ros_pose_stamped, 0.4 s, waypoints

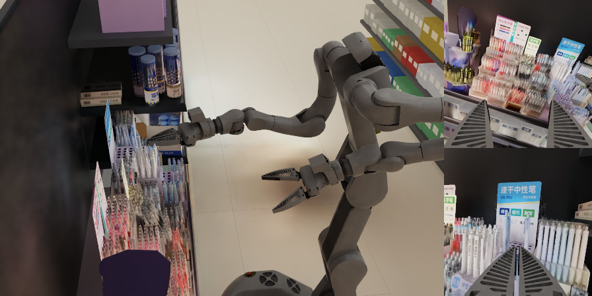R 690 -68 312, 96 29 -2, 29 -96 6, 5. L 316 263 302, 95 1 -32, 11 -95 28, 119. Camera 621 1561 1385, -10 -82 -56, -99 12 0
right_pose: {position: {x: 0.6902, y: -0.0680, z: 0.3116}, orientation: {x: -0.703, y: -0.125, z: -0.696, w: 0.079}}
right_gripper: {position: 0.0046}
left_pose: {position: {x: 0.3162, y: 0.2631, z: 0.3021}, orientation: {x: 0.803, y: 0.127, z: 0.577, w: 0.085}}
left_gripper: {position: 0.1189}

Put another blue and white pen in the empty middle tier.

right_pose: {position: {x: 0.6906, y: -0.0677, z: 0.2996}, orientation: {x: -0.702, y: -0.125, z: -0.697, w: 0.079}}
right_gripper: {position: 0.0007}
